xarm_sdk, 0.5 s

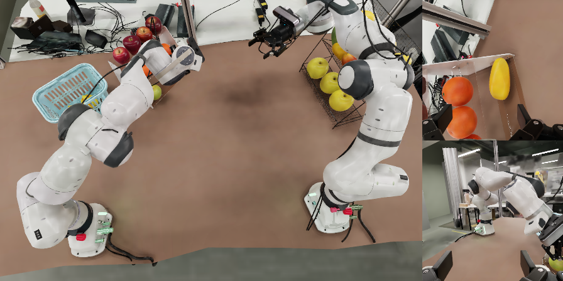R 571 -260 371, -52 85 -7, 85 52 -8, 89. L 707 86 199, 63 16 -76, -65 -42 -63, 89. Camera -160 -21 1158, 40 -2 -92, -9 -100 -2
right.set_servo_cartesian([571.3, -260.2, 370.8, -133.6, -83.8, 75.0])
right.set_gripper_position(850)
left.set_servo_cartesian([706.8, 85.7, 199.4, -140.4, -9.3, -64.9])
left.set_gripper_position(850)

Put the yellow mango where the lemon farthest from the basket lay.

right.set_servo_cartesian([571.2, -260.5, 370.7, -134.8, -83.7, 76.1])
left.set_servo_cartesian([679.4, 106.2, 222.2, -142.1, -9.1, -64.6])
